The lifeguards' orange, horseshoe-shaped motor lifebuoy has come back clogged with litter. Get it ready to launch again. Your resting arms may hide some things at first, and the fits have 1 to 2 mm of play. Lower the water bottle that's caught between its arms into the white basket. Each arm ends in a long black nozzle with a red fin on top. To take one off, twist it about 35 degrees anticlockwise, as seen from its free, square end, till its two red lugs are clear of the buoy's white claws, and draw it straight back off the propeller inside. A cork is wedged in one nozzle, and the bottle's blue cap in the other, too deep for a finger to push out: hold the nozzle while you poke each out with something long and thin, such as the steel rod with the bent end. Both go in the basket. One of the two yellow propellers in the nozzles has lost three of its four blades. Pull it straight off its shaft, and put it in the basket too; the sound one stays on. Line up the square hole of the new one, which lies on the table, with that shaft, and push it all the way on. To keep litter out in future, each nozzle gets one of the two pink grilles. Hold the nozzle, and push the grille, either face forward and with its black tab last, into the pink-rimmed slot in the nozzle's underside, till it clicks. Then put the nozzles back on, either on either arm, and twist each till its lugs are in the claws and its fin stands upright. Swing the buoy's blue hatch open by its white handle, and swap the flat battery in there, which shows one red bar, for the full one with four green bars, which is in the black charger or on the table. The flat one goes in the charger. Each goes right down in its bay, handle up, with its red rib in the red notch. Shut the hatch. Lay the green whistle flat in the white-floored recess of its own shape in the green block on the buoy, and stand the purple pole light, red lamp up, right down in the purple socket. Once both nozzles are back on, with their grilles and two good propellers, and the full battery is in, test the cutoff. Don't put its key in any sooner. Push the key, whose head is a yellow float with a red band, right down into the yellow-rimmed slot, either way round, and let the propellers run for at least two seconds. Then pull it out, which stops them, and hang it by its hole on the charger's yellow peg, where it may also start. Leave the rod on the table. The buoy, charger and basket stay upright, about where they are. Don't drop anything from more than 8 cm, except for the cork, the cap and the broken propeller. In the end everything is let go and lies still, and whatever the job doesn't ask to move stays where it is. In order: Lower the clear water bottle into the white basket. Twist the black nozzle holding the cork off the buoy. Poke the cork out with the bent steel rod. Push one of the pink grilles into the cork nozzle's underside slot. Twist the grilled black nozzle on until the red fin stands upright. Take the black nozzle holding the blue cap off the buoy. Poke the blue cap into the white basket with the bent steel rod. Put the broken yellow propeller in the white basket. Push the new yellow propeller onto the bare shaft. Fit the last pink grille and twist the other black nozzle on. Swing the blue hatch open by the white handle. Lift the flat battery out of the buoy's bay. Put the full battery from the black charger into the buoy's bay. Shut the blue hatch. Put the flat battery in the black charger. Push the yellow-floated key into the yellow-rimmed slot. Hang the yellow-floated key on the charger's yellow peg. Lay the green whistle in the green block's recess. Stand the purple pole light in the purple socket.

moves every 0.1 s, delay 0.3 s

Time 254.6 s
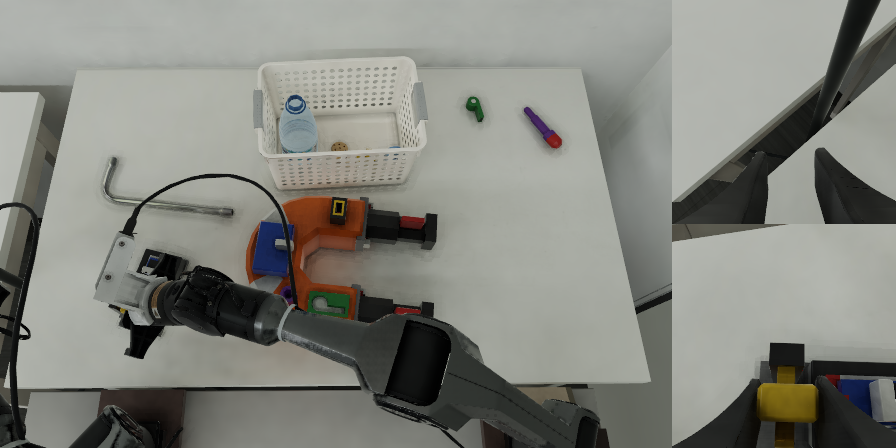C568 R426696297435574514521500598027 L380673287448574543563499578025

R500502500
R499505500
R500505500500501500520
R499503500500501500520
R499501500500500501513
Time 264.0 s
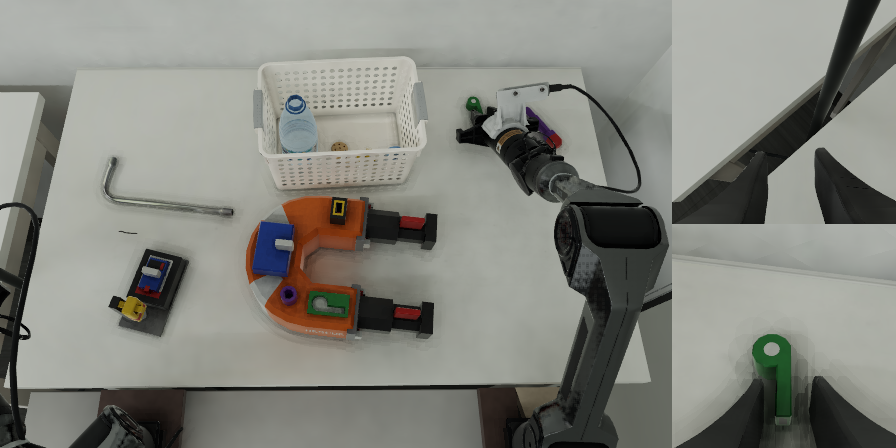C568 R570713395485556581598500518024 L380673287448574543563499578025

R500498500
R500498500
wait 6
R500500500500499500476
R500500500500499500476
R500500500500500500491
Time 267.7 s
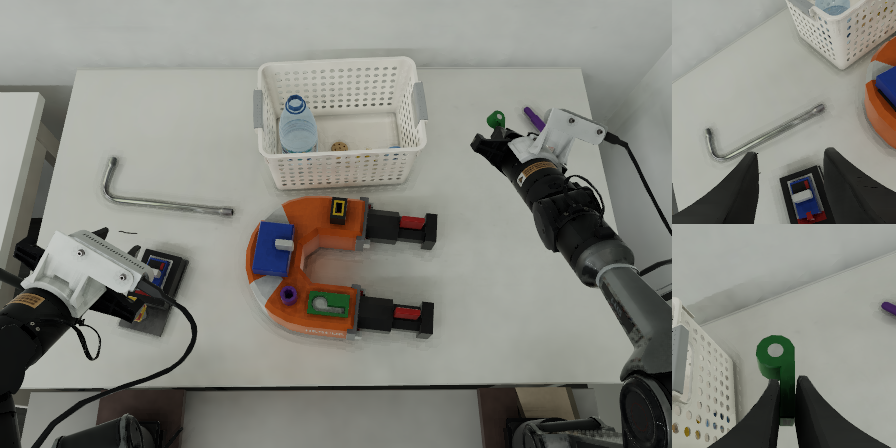C568 R562672356490553584591539486007 L440652305527558577579532447035

R484494463497502514493 L564476465515541499500
R480495462497500516493 L561476460515541497500
R475497461496497517493 L560475456514542495500
R472497459495495519494 L558477456512540494500
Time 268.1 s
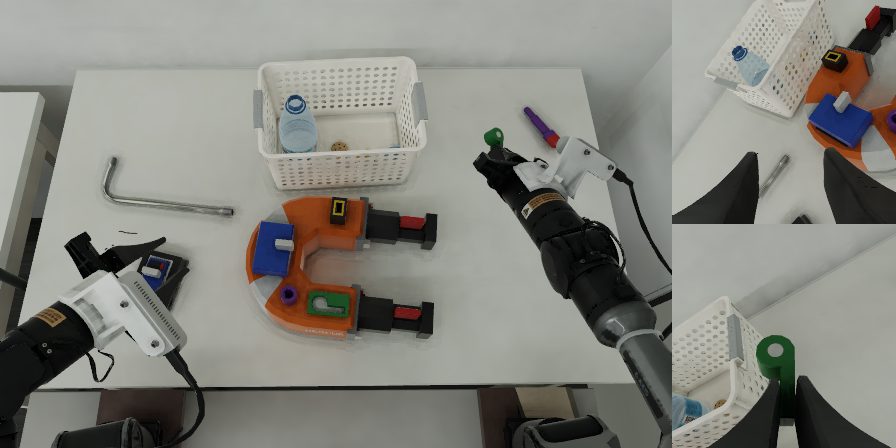C568 R557662342484548586582555484007 L458646297554550568547549426035

R471496459495494520494 L557479457510538493500
R467494456494491522493 L548488474505526493500
R463492454493489523494 L540495492500514493500
R458491451489485525493 L528498502497505493500
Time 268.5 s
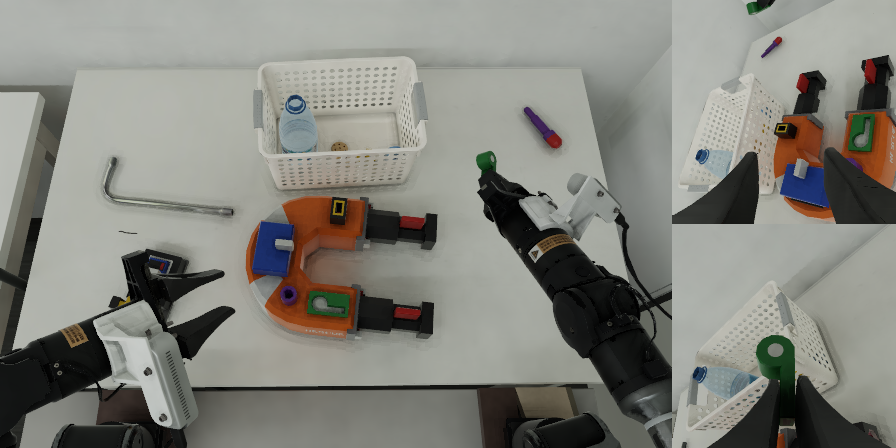C568 R549654326470541586566574488007 L475641285579542545511562423035

R454492451486482527493 L519501504495501494500
R451495453480480526493 L512502501494501495500
R448496456476478525493 L508502498494501496500
R447499462470478522493 L506501497494501496500
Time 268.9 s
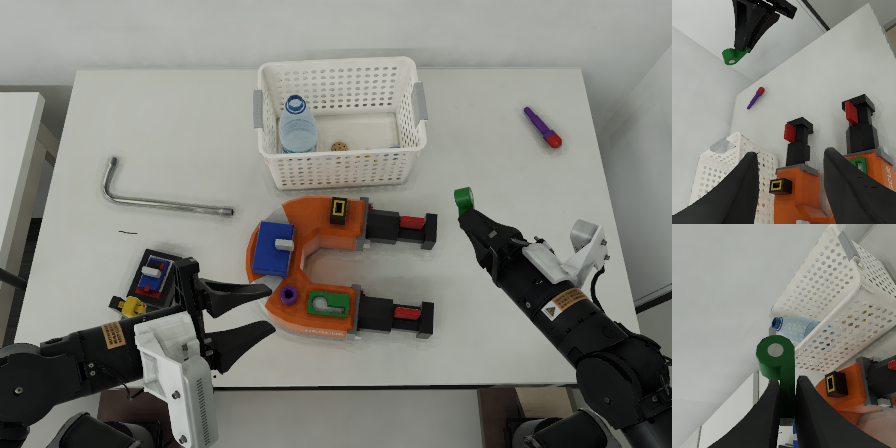C568 R537643307445529579541591494007 L484639284584538538504567426035

R445498467468478520494 L505500496494501496500
R445504475464480517493 L505501496494501496500
R444512482460480514493 L505501496494501496500
R447519490458483510493 L505500496495501496500
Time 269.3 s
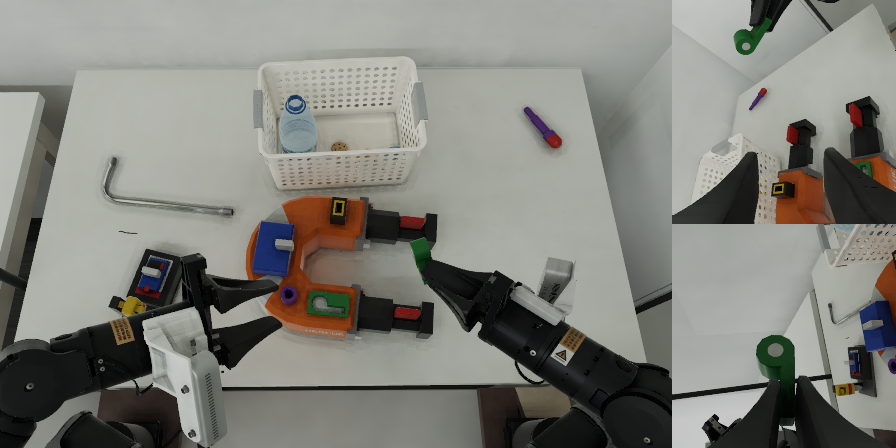C568 R523636289420522556513597480007 L485640285584537538504567426035

R449523495459485508493 L503499497496501497500
R456524500463488506493 L502499498
R462525501466489505493
R470522500473491502493
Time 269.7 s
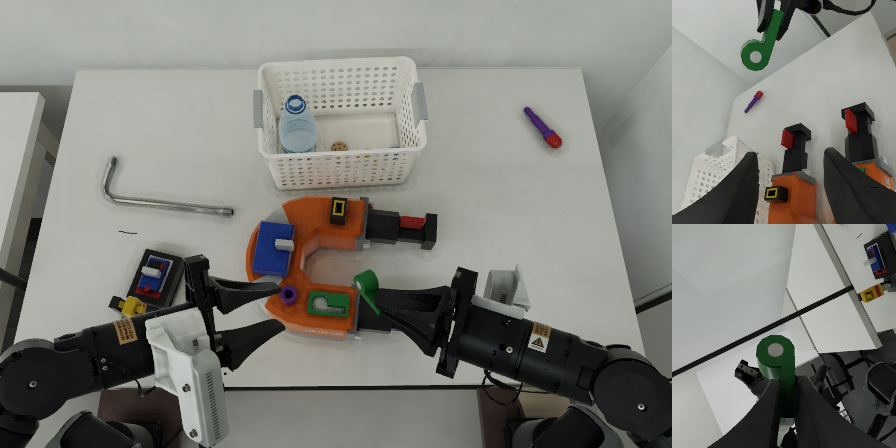C568 R509635283408523533503586448007 L486640284586536536506563423035

R475519499479492501493
R481518499485493499493
R484516497488493499493
R485515496489493499493
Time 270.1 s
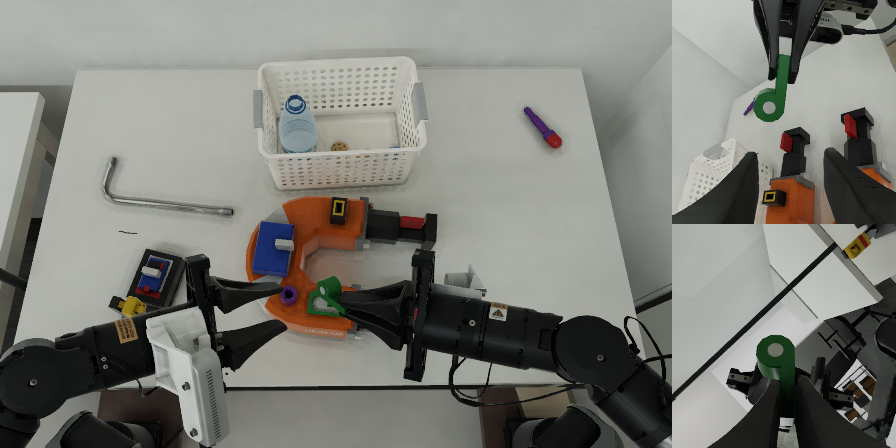C568 R502638284406524523501571429007 L486640284586536536506563422035

R485516497490493499493
R486516497490493498493
R486516497490493498493
R488515497492494498493
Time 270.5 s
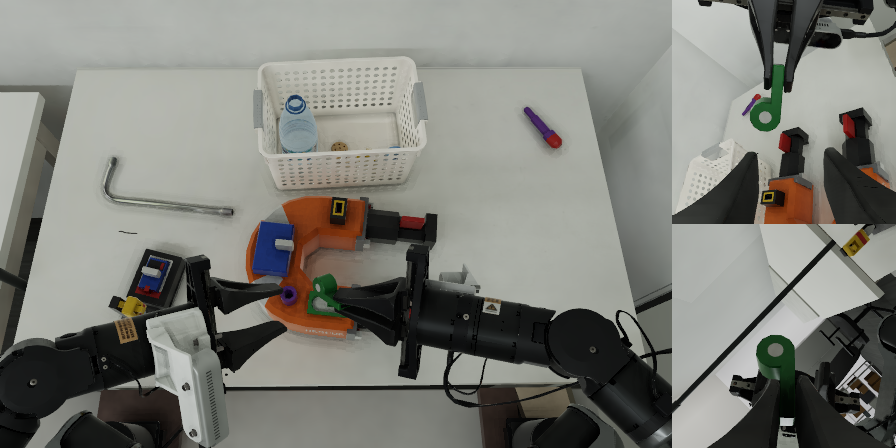C568 R502638284406524523500570428007 L486640284586536535506562422035

R492511498494496498493
R495506498497498499493
R498502498
hold
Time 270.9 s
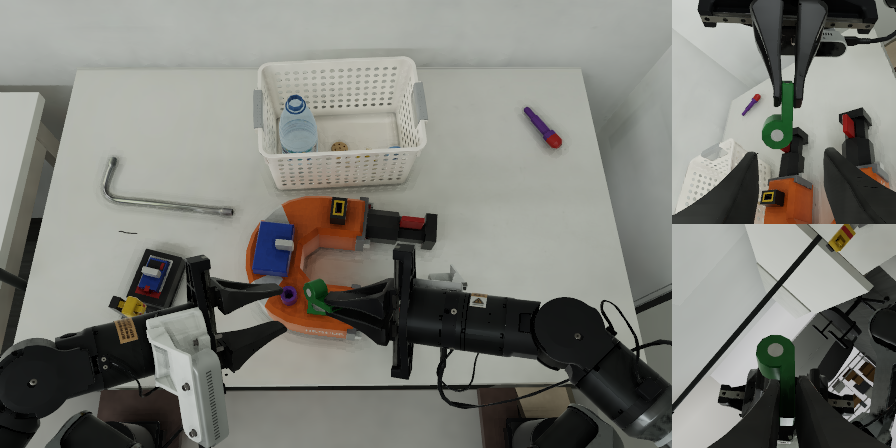C568 R499641284405527517504564424007 L486640284586536535506562422035

hold
hold
L504502503
L508504506500501499500
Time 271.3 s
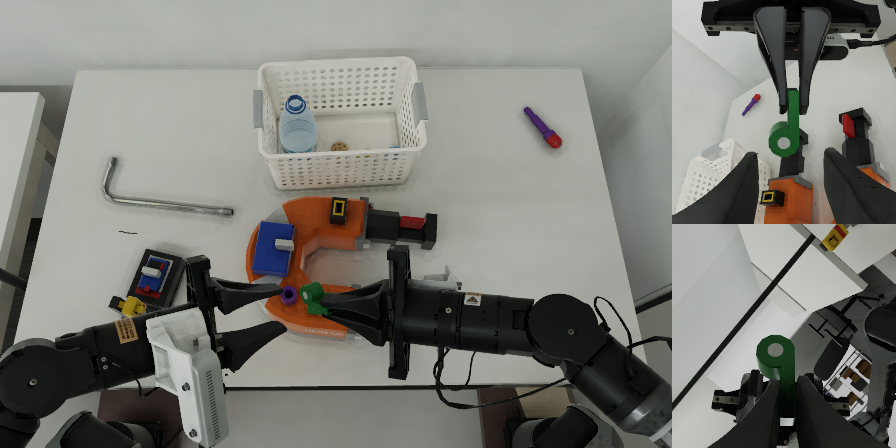C568 R499642284405527516505564423007 L486640284586536535506562422035

L513506510
L516507512502500498500
L516506511
L515505509
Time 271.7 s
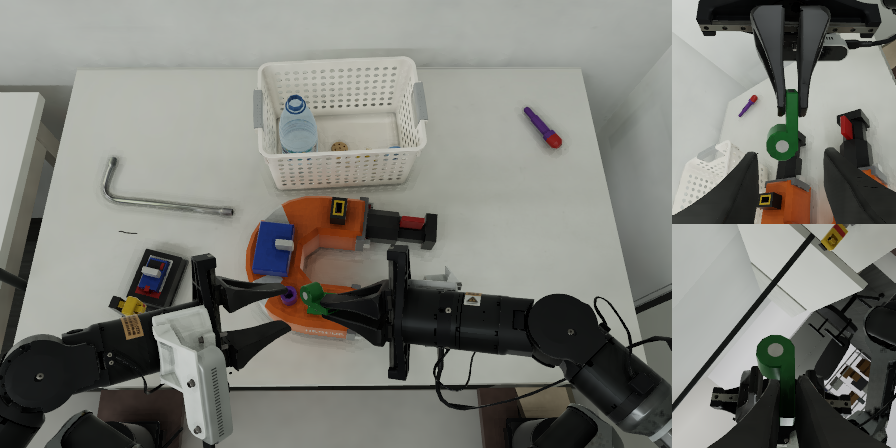C568 R498642284405527516505563423007 L489642285587536533505561421035

L511502505
L507501503
L503500501
hold
